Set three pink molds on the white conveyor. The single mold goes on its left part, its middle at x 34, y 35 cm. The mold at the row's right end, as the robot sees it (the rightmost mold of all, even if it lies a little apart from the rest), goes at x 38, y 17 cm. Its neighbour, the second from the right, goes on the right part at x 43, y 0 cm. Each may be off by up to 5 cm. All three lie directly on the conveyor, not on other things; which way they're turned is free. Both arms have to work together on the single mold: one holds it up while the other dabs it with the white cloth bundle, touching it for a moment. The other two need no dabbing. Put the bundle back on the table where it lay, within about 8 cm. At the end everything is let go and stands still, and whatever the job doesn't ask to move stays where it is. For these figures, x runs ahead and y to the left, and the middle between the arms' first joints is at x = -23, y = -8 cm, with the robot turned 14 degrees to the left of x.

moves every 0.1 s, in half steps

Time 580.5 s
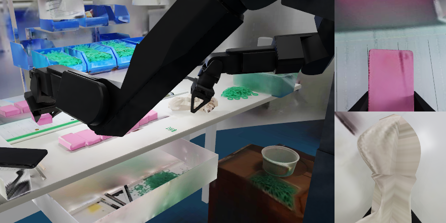C521 R523597518463593502502499600027e618539520 L407591484466583544579500562041e468547398

R497496499 L504504503
R497496499
R497496499
R497496499
hold
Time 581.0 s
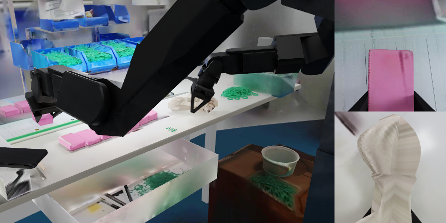C521 R523597518462593502502499600027e618539520 L408591484466583543579500562041e468547398

R498498501500502500540 L500500500500498500529
R498498501500502500540 L500500500500498500529
R498498501500500500540 L503500501500500500525
R501500502500500500539 L500500500500500500506
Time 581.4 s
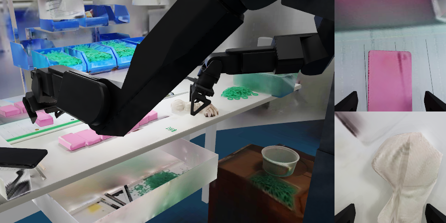C521 R522597518462593501502499600080e618539520 L408591484466583543579500562068e468547398

R502498504502502499527
R501498502502500499511
hold
hold
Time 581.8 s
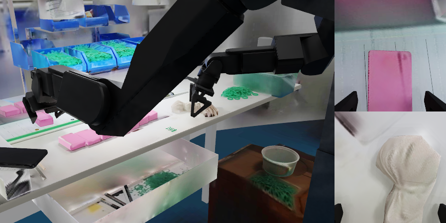C521 R522597518463593502502499600099e618539520 L408591484466583543579500562068e468547398

hold
hold
R500476500 L504488495
R500454500 L506476490
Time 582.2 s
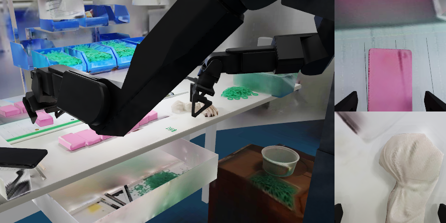C521 R523596517464593501501499600099e618539520 L408590484466584543579500562068e468548398

R500418504500502504500 L512456484
R503392519502508508500 L516450475
R523410538505518518500 L522458454506496503500
R536442540505524525500 L529464441510494506500
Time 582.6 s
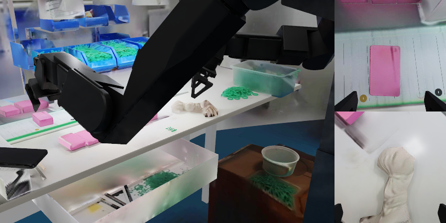C521 R524579520456590506510498599099e623535521 L412580481464583544578501563068e471551393

R557478537502526520500 L542474440511494508500
R558492532501526515500 L544478444511494508500
R552486533502528517500 L542478447511494508500
R547482531505526518500 L531480449509494509500
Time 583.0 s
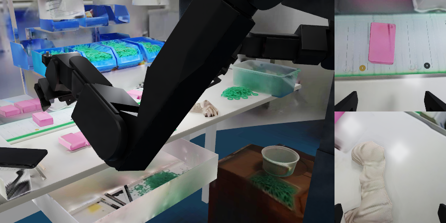C521 R533576527446583517530500595099e636534518 L422576473459578548576499566068e478558383

R537492521503516510500 L517486461504496507500
R530492518504512507500 L511490466503496505500
R526488522506514511500 L508492468503496505500
R531492519506512506500 L510498465
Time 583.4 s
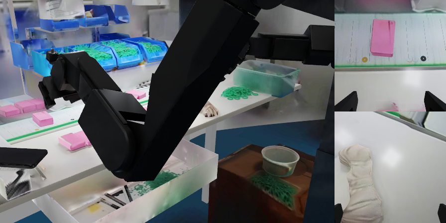C521 R538575531443578524539500592099e642534515 L425574469456575550575499567068e481560379

R527496515504510503500 L508502468501498502500
R519494514503508505500e520504487 L501498472
R518494513503508505500e521504484 L502500474501496502500
R520496512505510504500 L503502473
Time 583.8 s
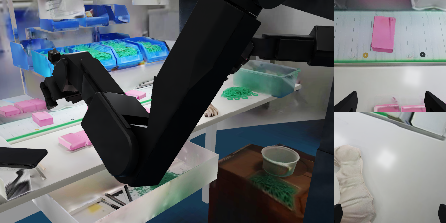C521 R541574533442576529544500590099e645534513 L426573468456574550574499567068e482561377

R516494509505508504500 L504502475
R515496507502506504500 L503502476499496503500
R517496511 L500500475
R515496510 L502506478
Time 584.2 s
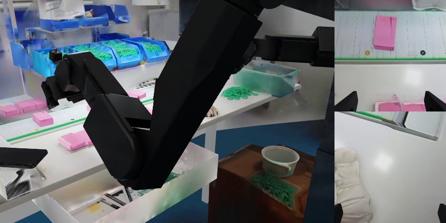C521 R542574534441574533548499588099e647534512 L428573466454573550574500568068e484562376

R511496508 L499506482
R506498503 L498506483
R506500503 L498506483
R506500503 L498506483
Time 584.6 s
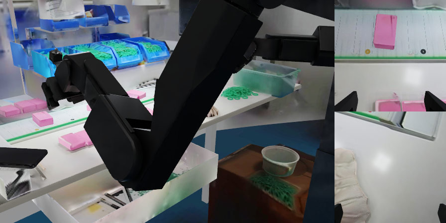C521 R543573535441574533548499588099e648534512 L428573465454573550573500568068e484562375

R505500502 L499504485
L497500490
L498500496
hold
